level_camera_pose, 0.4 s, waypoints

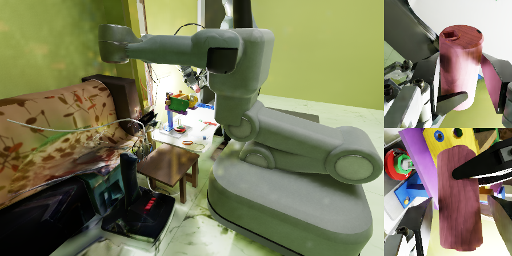R 27 304 1140, -64 51 -58, -44 -86 -27, 47. L 26 306 1116, 37 78 51, -86 49 -13, 34. Camera 567, 0 46 89, 100 1 0
R507576535436551442456414473047 L506577529537578551414549487034

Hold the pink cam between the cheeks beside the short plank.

R512572540436551443456415473048 L506577529537578551414549487000
